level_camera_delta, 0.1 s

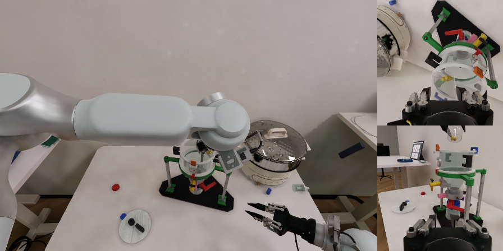R 210 633 290, -83 26 49, 51 0 86, 28. L 67 453 425, 1 81 59, -92 25 -32, 49. Camera 833, -1 65 76, 100 1 0

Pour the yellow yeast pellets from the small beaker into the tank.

R500500500500500500501 L501501498494500495458
